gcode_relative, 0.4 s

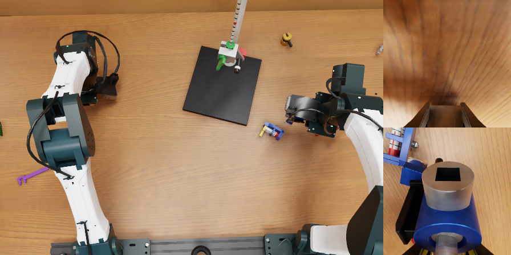R 331 -292 112, 29 0 -96, 92 -26 28, 28. L 440 364 19, -6 37 -93, -98 -19 -1, 26. Camera 34 43 928, 32 -1 -95, -3 -100 0

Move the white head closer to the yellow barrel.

T1 G91 G1 X0.0 Y0.0 Z0.0 A0.0 B0.0 C0.0 S0.0
T2 G91 G1 X5.8 Y-11.1 Z26.0 A-0.3 B-1.4 C-0.4 S0.0
